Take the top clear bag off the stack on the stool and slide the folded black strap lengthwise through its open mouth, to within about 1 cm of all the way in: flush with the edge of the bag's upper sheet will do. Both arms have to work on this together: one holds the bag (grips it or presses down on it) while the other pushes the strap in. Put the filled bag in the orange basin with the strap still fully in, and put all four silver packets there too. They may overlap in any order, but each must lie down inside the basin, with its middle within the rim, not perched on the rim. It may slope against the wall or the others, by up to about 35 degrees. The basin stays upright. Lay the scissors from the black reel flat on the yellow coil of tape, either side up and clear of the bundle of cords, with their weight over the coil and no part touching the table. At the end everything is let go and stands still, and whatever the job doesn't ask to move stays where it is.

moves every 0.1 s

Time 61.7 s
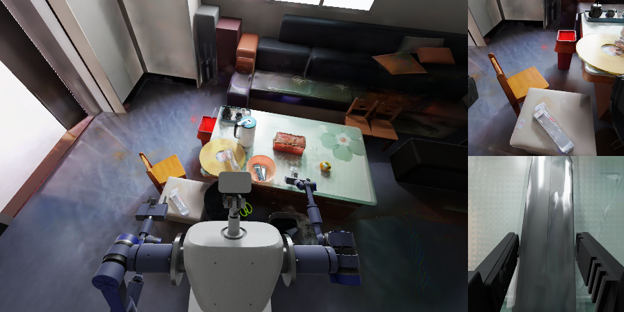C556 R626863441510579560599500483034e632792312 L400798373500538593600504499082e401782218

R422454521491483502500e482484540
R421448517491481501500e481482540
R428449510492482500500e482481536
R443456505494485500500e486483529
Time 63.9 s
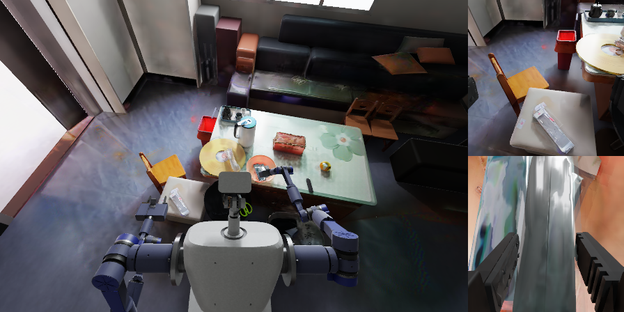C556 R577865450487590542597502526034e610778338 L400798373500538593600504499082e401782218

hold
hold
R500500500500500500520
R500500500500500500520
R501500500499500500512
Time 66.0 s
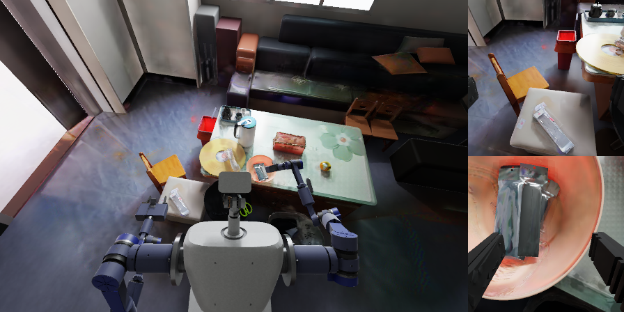C556 R586841448487588545597502525053e626780333 L400798373500538593600504499082e401782218

hold
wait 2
R504502500501501500500e503501498
R513507502503503499500e506503495
R526514504504506499500e511505491
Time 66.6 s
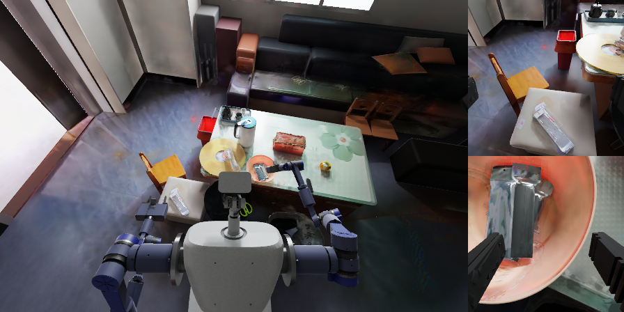C556 R589843448489587548598501522053e628780331 L400798373500538593600504499082e401782218

R538520505506509498500e515506487
R549524504508511497500e520506483
R557526502509511497500e524507480
R563526500511511496500e527506477
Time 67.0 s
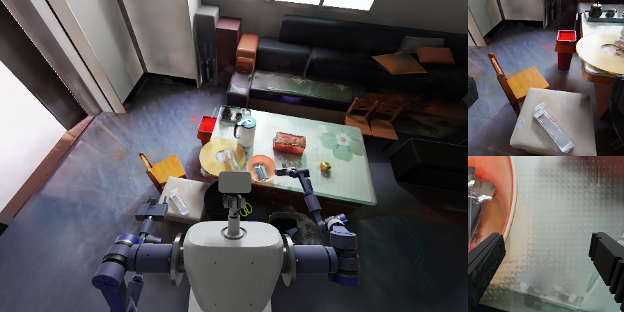C556 R610852450501580560600496505053e637783324 L400798373500538593600504499082e401782218

R567525496512510496500e529505474
R568522492513508497500e531504471
R567519488514507497500e532502470
R562516483514504498500e532499469
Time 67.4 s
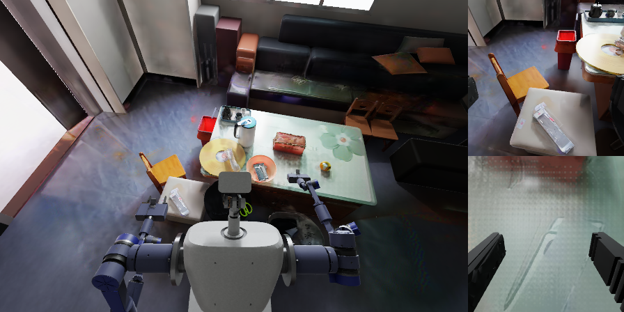C556 R638860447512566574599492491053e649784312 L400798373500538593600504499082e401782218

R556513480513501499500e531497470
R550510476512499499500e530494471
R542507474510496500500e529492472
R533506472508494501500e527491474
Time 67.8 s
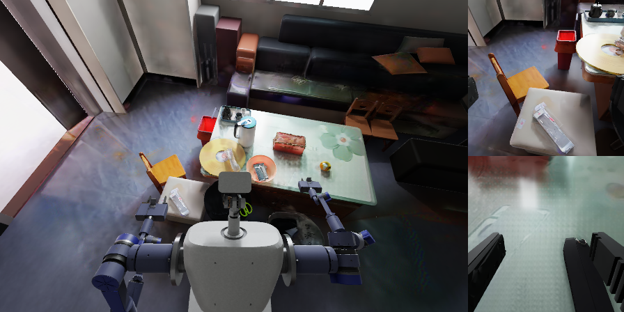C556 R657863437509552585600494493053e661782300 L400798373500538593600504499082e401782218

R527505471507494503500e524490477
R520505471505493502500e521490480
R515504474504494502500e517491482
R510503478502494502500e513492486
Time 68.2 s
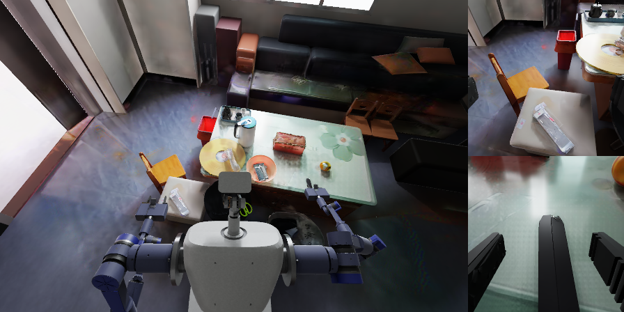C556 R664865426499546589600499501053e669778292 L400798373500538593600504499082e401782218

R507502482501495503500e511493490
R504501489501497500500e506496494
R502501496e502499497
hold
